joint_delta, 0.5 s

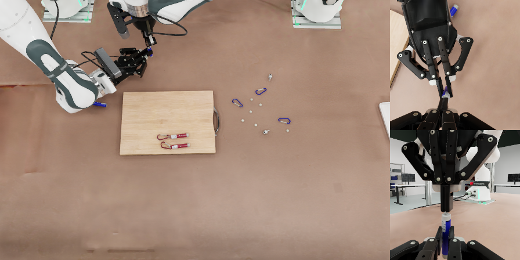R joints 2 43 16 -125 63 95 -164, 259 -151 82, -63 78 0, 78 63 -2, 13. L joints -38 45 -42 -85 33 118 -22, 254 -143 129, 1 -2 -100, -91 -40 0, 2. Camera 872 23 1030, -32 0 -95, -1 100 0

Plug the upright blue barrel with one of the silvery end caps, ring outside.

R475493532493492511509487 L528468497415515589482498
